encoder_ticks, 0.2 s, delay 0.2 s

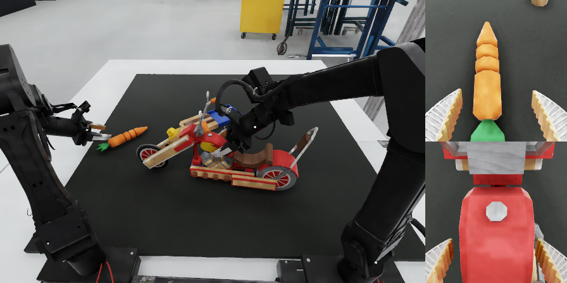R joints 33 96 63 -25 -35 -42, 283 4 141, 6 71 -71, 99 -11 -3, 64. L joints 35 119 76 -38 55 80, 398 404 83, 54 -61 -58, -75 -66 -1, 56. Camera -195 -3 566, 75 4 -66, 4 -100 -1
2425,3142,2760,1760,1651,1574,64,2452,3405,2913,1619,2675,2957,56

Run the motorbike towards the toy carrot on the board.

2433,3142,2762,1772,1670,1588,64,2456,3429,2913,1658,2674,2941,56
